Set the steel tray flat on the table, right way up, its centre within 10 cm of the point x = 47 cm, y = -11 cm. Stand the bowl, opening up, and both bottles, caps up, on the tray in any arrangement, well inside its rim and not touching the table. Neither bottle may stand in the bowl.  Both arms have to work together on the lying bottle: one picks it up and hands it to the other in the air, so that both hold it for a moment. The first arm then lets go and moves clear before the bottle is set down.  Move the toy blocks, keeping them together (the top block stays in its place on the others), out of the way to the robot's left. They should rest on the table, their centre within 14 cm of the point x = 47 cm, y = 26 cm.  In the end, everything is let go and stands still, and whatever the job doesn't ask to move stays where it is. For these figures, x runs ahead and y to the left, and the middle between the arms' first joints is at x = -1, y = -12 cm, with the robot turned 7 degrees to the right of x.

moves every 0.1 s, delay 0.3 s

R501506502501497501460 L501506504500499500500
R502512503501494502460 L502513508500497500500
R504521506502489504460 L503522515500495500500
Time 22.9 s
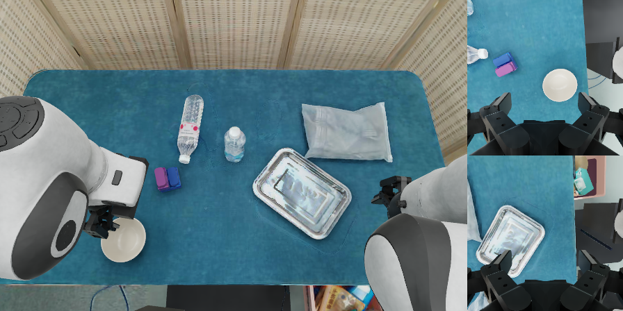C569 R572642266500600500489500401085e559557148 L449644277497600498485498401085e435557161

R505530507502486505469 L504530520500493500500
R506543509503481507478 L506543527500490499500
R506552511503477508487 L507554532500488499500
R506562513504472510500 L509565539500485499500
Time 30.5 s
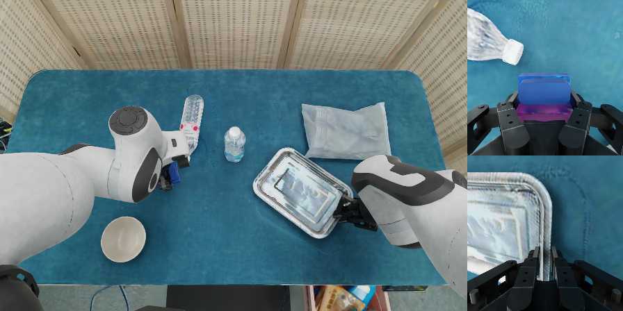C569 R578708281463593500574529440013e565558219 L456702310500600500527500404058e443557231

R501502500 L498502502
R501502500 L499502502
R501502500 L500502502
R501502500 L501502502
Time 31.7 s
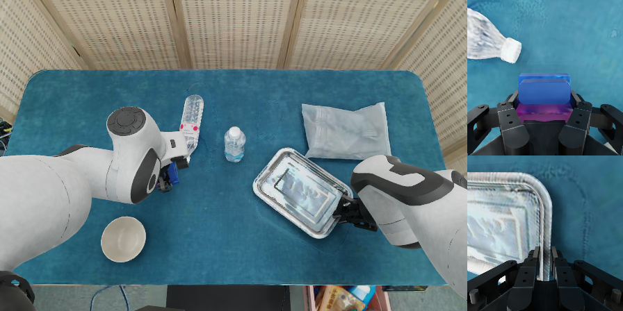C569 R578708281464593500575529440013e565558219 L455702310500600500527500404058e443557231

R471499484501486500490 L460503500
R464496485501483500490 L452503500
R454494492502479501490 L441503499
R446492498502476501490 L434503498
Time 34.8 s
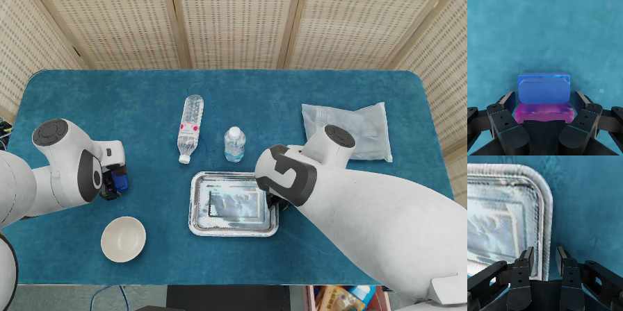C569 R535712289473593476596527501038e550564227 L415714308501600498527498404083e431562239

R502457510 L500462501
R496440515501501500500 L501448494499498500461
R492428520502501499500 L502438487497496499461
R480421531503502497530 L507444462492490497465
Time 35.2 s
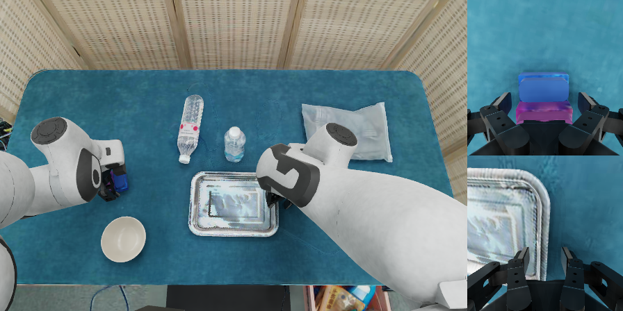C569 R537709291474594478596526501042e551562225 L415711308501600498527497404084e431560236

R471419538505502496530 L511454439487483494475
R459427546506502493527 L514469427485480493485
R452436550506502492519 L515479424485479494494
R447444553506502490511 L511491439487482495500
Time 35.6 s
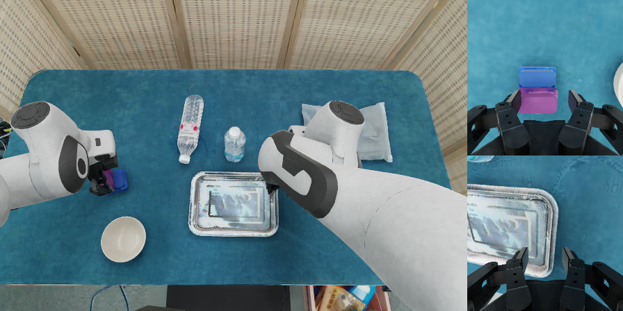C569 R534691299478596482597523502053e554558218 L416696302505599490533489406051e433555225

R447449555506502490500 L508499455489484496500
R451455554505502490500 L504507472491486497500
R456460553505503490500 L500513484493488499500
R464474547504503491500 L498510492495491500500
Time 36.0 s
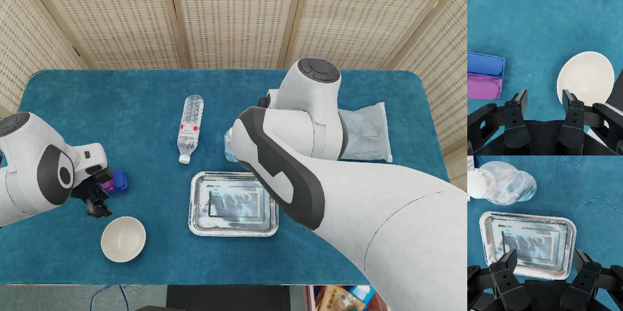C569 R520673314486599491599514502072e551557216 L421693283516596476546472416046e434552215

R471485540503503491500 L496508497497494501500
R481500528502502492500 L495504499498496501500
R488510518501502494500 L495501501499497501500
R494508511500501496500 L494500502499497501500
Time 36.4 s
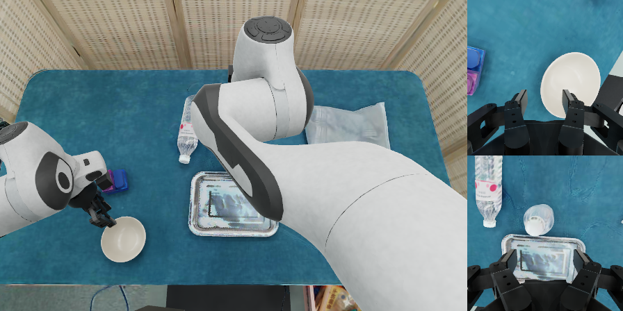C569 R508664327494600499600506501072e546560220 L422696279520594472552466421046e434552216

R496502508 L494500502499497501500
R497495507 L495500502499497501500
R497491507 L497500502
R497491506
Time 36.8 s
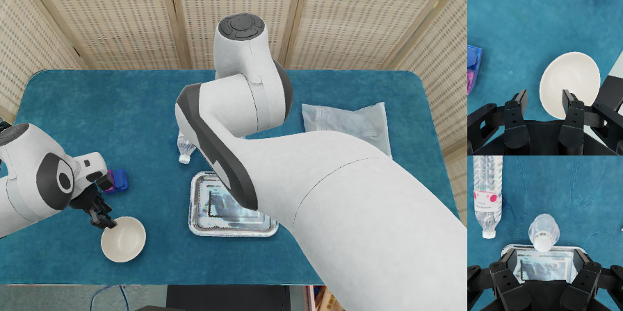C569 R506668330499600499600501501072e543563224 L421696279520594472553466422046e433552217

R497493504
R498496502
hold
hold
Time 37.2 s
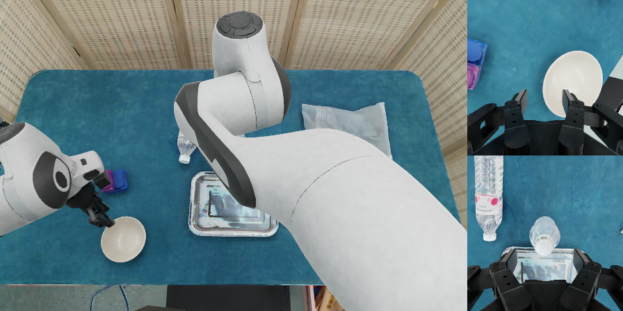C569 R505666332499600501600501500072e543564224 L420696279520594472555466424046e433552217

R502502499 L499500499
R501501499 L498500499
hold
hold
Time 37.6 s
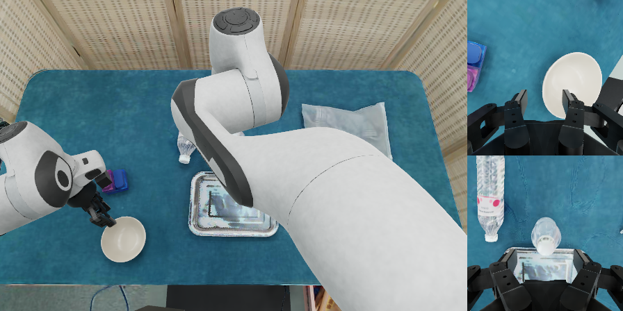C569 R505666332500600500600500500072e542564224 L421696280520594472555465424046e433552217

hold
hold
hold
R500510499 L501510496501501501500
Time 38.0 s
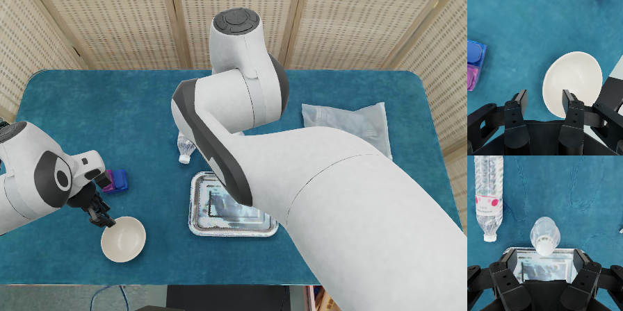C569 R505666332500600500600500500072e542564225 L421696279520594472555465424046e433552218

R500521500 L502520493
R500527500 L504525492
R500529500 L504528493
R499525501 L505524495
R499520500 L505520497
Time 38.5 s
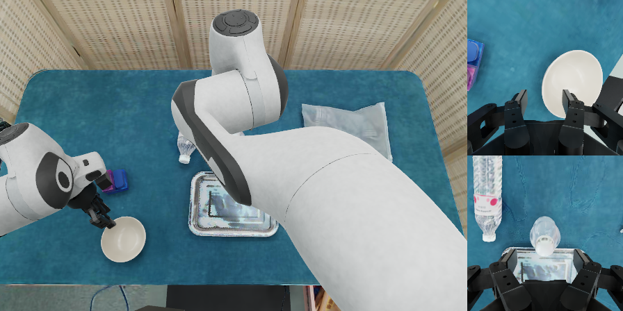C569 R505669331501600499600499500072e541565226 L421699278520594471554465424046e433553219

R498513499 L504514499503501500500
R498507499 L503509501503501500500
R498504498 L503505502503501500500
R498503498502500502500 L503504503504500500500
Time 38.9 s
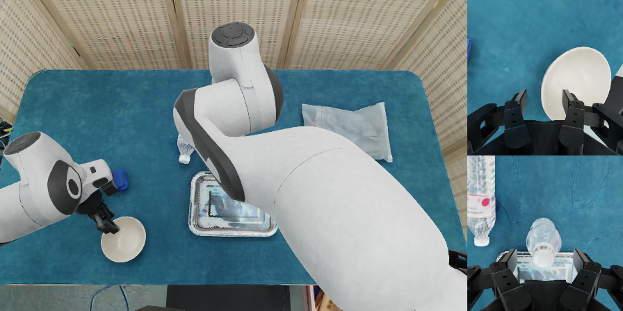C569 R505675332502600498600498500072e540567228 L421705276519593469554464424046e432554223

R498503498502500502460 L503503503504500500460
R498503498502500502460 L503503503504500500460
R499502497501500502460 L503503501503500499460
R499501496501500502460 L504502500502500499468
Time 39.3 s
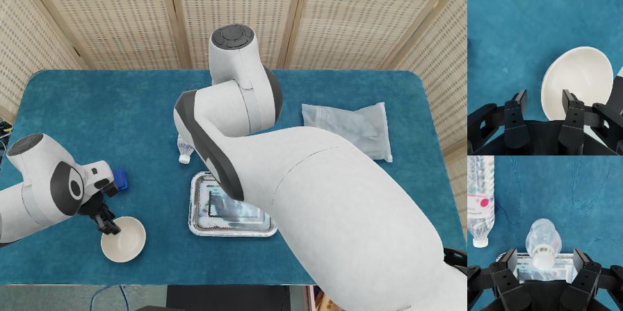C569 R505676332502600499600498500069e540567228 L421705276518594470554465424041e432554224

R500499497500500501460 L503501500501500499478
R501497497500500501460 L502500500501500500487
R501496498500501501467 L501500500500500500494
R501496498500501501471 L501500500500500500494
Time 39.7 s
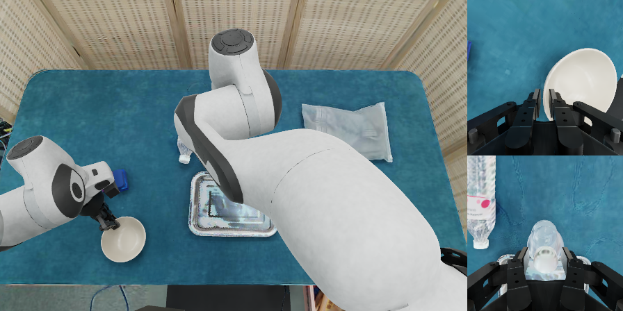C569 R505677332501600500600499501033e540567228 L422706276519594472554466423006e432554224

R500498499500500501471 L501500500500500500494
R500499499500500501471
hold
hold
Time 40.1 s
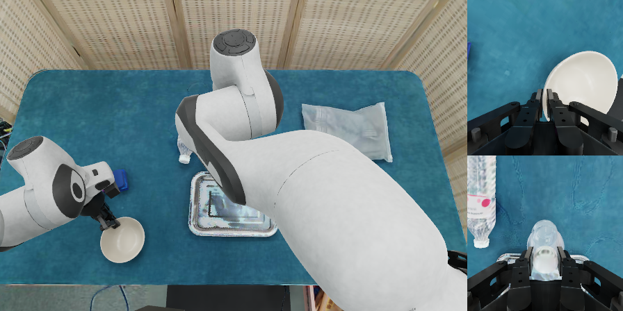C569 R505676332501600500600499500029e540567227 L422706276519594472554466423006e432554224

hold
hold
R499495501 L500495500
R500490501 L500490500
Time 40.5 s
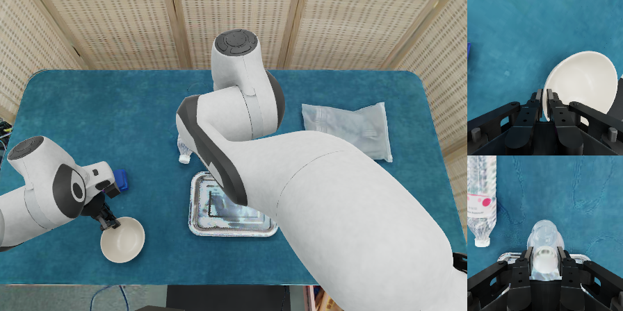C569 R505676331500600500600500500029e541566227 L422706276519594472554466423006e432554224

R500484501 L500484500
R500479501 L499478499
R500473500 L499470498
R501468499 L499462496
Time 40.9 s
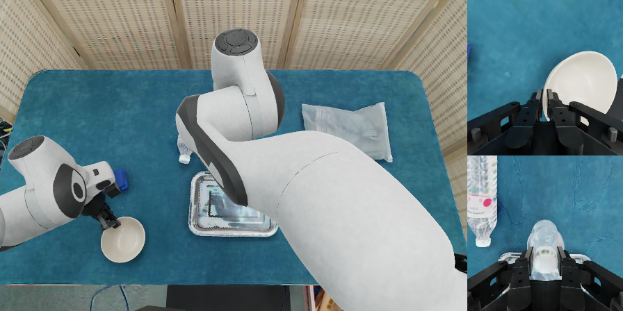C569 R505675332499600501600501500029e541566226 L422706277519594472553467422005e433554223

R501474499 L498467495
R502482500 L497474494
R502491501498500497490 L496483493
R503497502498500497490 L496489492497499501494
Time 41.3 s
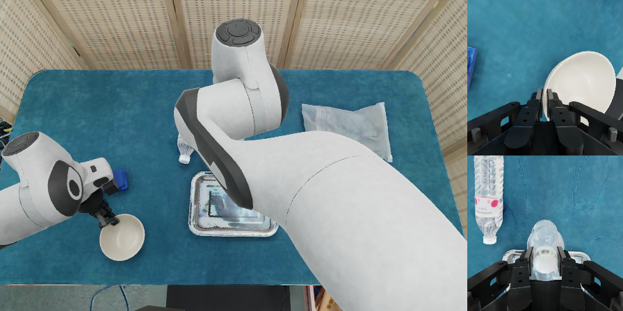C569 R504668331498600502600502500029e542564224 L423700278519594474553467422005e433553219

R502499502498500497490 L496492492497499501494
R502499503498500497490 L496492492497499501494
R502499504 L495492494
R501500505 L496493496
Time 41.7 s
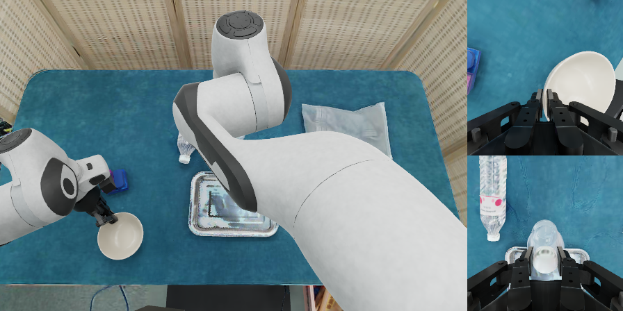C569 R504666331498600501600502500029e543563223 L423698278520594474553467422005e434552215

R501502505 L497495498
R500504504 L498498499
R500504503
R500502501 L499502500
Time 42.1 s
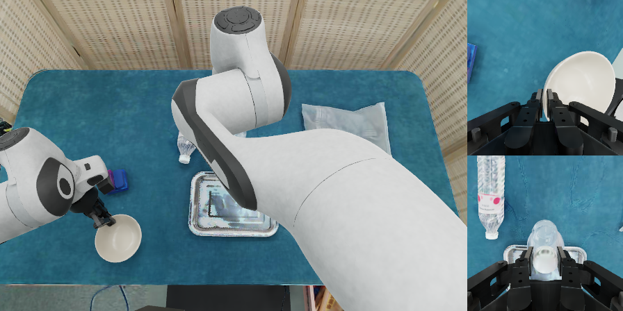C569 R505664331500600500600500500029e543563224 L422695276519594472554466423005e434551214

L499502500
hold
R500498499
R500498499
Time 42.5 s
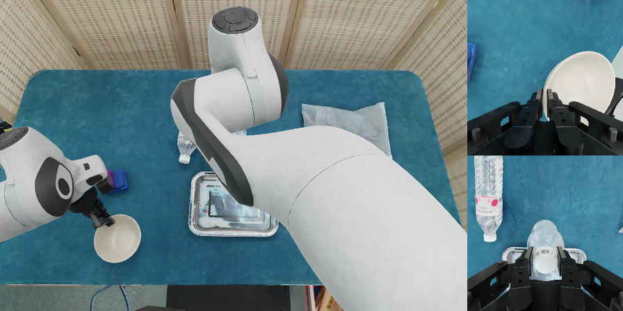C569 R505666332501600500600499500029e542564225 L422695276519594472554466423005e434551213

R500499498
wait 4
R507499494 L507501504500499500495
R513499490 L514501506500498500495
R522499484 L523502510500495500495
R528499479 L530502513500493500495
R536499472 L541502518500490499495
R542499468 L548502522501488499495
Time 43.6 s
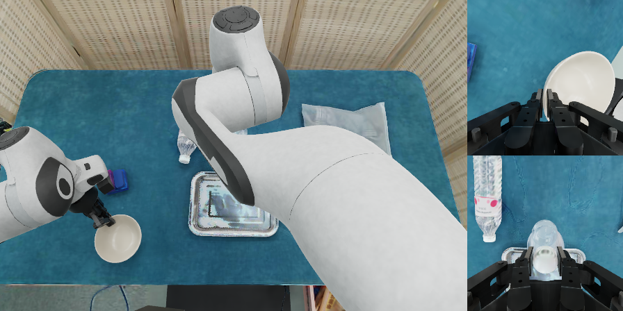C569 R507666331501600499600499499029e543563224 L424695276519594472555466424005e435551213

R547500458502499502490 L559502528501486500495
R550501450502499502490 L565502532501484500495
R537501436503499502490 L571503534501483500495
R524500427503498502490 L574504535501482499495
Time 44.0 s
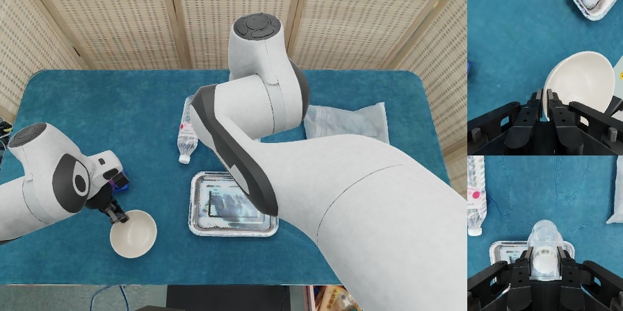C569 R517666325502600498600498497029e548559218 L435695280522594473562466429005e437551214

R501500421503498502490 L574504535501481499495
R485500420503499502490 L574504535501481499495
R474503426503500502490 L569506534501482499495
R472506433504500503490 L565508532501483499495
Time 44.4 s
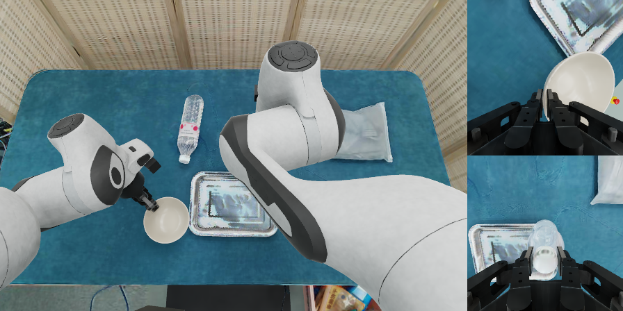C569 R527666309502600497600498497029e555553206 L456694288525594478573466440005e440552217

R479516449504500503490 L552518527501486499495
R487524463503500502490 L540526522500488499495
R495527478503501502490 L525529516500491499495
R498526488 L516529512500494499495
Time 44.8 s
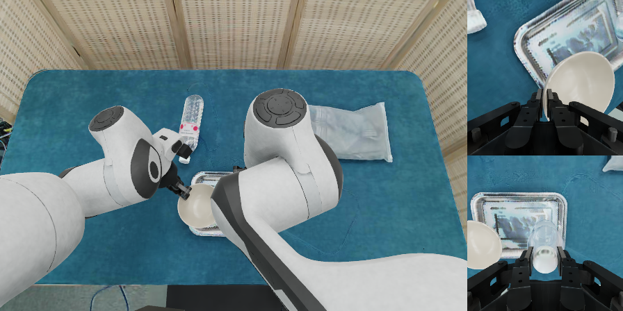C569 R519667289502600498600498498029e560550195 L474695295528594482581467451005e444554223

R499520494 L510524510500496499495
R498517498 L509518509501497499495
R497512500 L509511509501497499495
R497509500 L509507508502498499495
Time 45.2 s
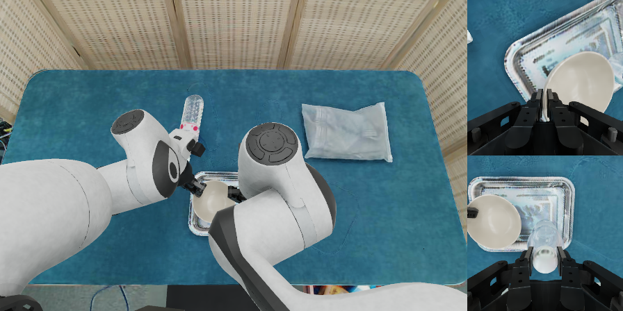C569 R518674284501600499600499497029e560550192 L479703297529594483583467456005e446557230

R497507500 L509504508
R497506500 L508504507
R497506500 L508504507
R497506500 L508504506
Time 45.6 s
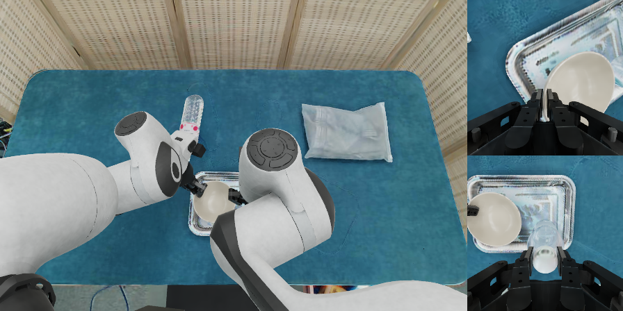C569 R518675284501600499600499497029e560550193 L479705298529594483584467456005e446558233

R498506499 L507504505
R498504499 L505503503
R499502500 L502503502
L499502501
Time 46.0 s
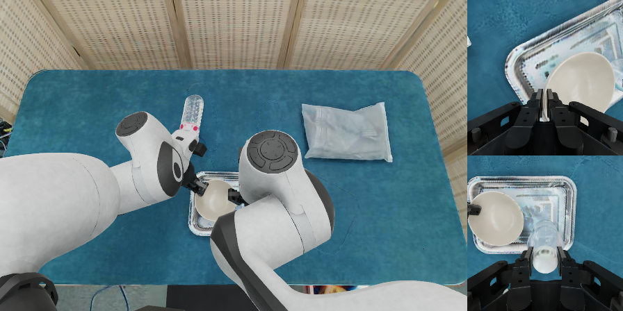C569 R517676284501600500600499497029e560550193 L481705299529594484584467457005e446558233

L498502500
L498502500
L498502500
L498502500
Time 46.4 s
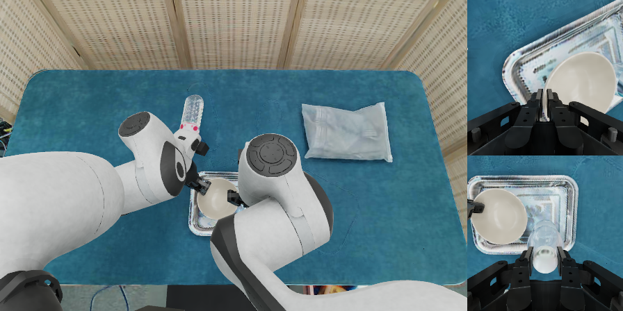C569 R517677284500600501600500497029e560550193 L481705299530594485584466457005e447559233

L498502500
L498502500
L498502500
L498502500
L498502500
R500500500499500500514 L498501500500500500540
L498501500500500500540
R500500500499500500505 L498501499500500500537
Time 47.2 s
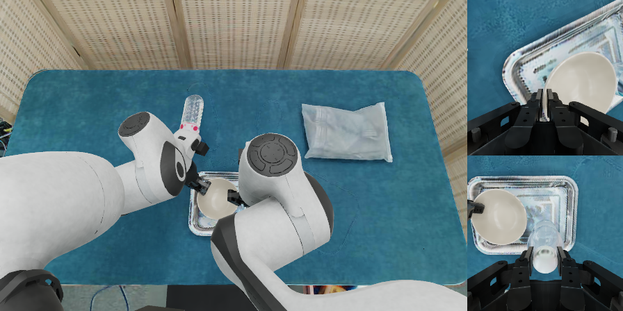C569 R517677284500600501600500497029e560550193 L481705299530594485584466457005e447559234

L500498499500500500528
R500499500500499500532 L499487501500500500519
R500499500500499500538 L498479503500500500510
R500499500500499500535 L494470506
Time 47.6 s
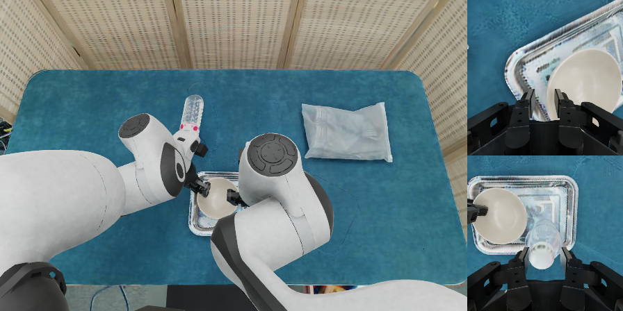C569 R517677284500600500600500496033e560550193 L480707299529594484584467457035e447559235

R500499500500499500527 L490462507500499501500
R500491500500499500519 L487460520501496503539
R500484500500499500510 L485461533503492506539
R502473500 L484468551505488509535
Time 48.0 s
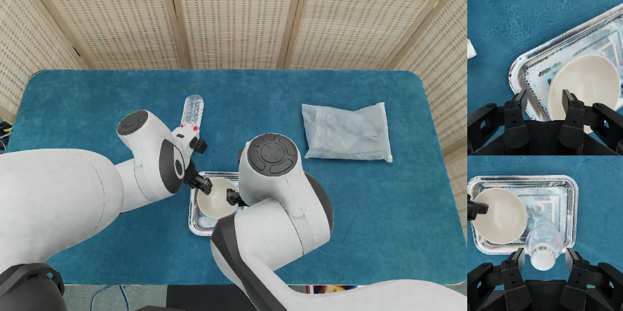C569 R517677284500600500600500496061e560550193 L480704303530594487584467457046e446559234

R504464499 L485475563506485511526
R515452497 L486481571507483512517
R525443496 L487488578508482513508
R538441495 L489494575508483513500
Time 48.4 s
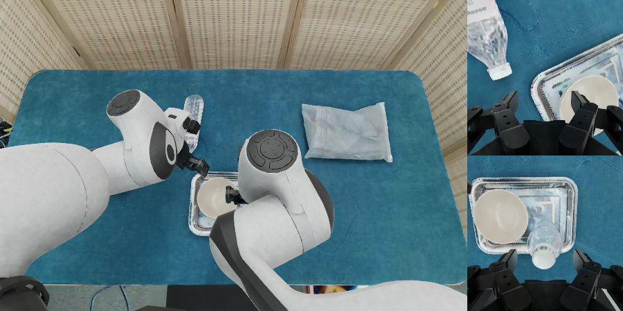C569 R517673284500600500600500496072e561550191 L475694317524597496590476463077e446558233

R546442495 L490498571507484512500
R545451494 L492506557506486510500
R540460494 L493512546506487509500
R532470494 L494517529505489508500
